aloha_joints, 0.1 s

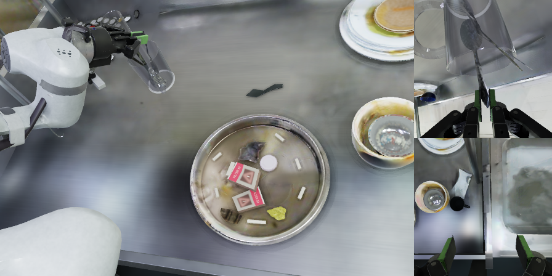R joints -3 -62 -7 -161 -3 125 -7, 346 -353 384, 44 1 -90, 3 -100 0, 88. L joints -90 -56 109 -125 1 176 -93, 669 494 192, 73 -36 -57, 57 79 23, 14. Camera 4 1 721, 51 35 -78, 20 -94 -28
[-1.565, -0.974, 1.904, -2.178, 0.011, 3.074, -1.621, 0.16, -0.048, -1.082, -0.123, -2.812, -0.056, 2.177, -0.122, 1.00]

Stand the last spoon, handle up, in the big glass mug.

[-1.602, -1.069, 1.932, -2.138, 0.035, 3.127, -1.563, 0.00, -0.048, -1.082, -0.123, -2.812, -0.056, 2.177, -0.122, 1.00]
